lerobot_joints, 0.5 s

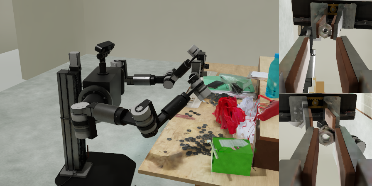R joints 5 63 24 -72 138 51 43, 651 -101 298, 12 98 -15, 0 -15 -99, 11. L joints -5 97 106 48 78 79 -51, 657 -44 295, -13 -99 0, 0 0 100, 19. Torso joints 318. Base. Head -18 22. Camera 569 -1861 802, -13 93 -34, 99 14 0
{"right_j1.pos": 5.5, "right_j2.pos": 62.5, "right_j3.pos": 23.6, "right_j4.pos": -71.9, "right_j5.pos": 138.4, "right_j6.pos": 51.3, "right_j7.pos": 43.3, "right_grip.pos": 15, "left_j1.pos": -4.5, "left_j2.pos": 96.6, "left_j3.pos": 105.7, "left_j4.pos": 47.5, "left_j5.pos": 78.4, "left_j6.pos": 78.5, "left_j7.pos": -50.6, "left_grip.pos": 25, "t1.pos": 317.9, "forward.pos": 0.0, "left.pos": 0.0, "turn_left.pos": 0.0, "pan.pos": -17.9, "tilt.pos": 21.9}

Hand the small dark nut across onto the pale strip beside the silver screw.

{"right_j1.pos": 3.9, "right_j2.pos": 63.1, "right_j3.pos": 24.8, "right_j4.pos": -73.1, "right_j5.pos": 139.0, "right_j6.pos": 47.1, "right_j7.pos": 44.0, "right_grip.pos": 8, "left_j1.pos": -3.6, "left_j2.pos": 98.4, "left_j3.pos": 104.1, "left_j4.pos": 46.4, "left_j5.pos": 77.6, "left_j6.pos": 75.3, "left_j7.pos": -48.8, "left_grip.pos": 26, "t1.pos": 317.9, "forward.pos": 0.0, "left.pos": 0.0, "turn_left.pos": 0.0, "pan.pos": -17.8, "tilt.pos": 22.0}
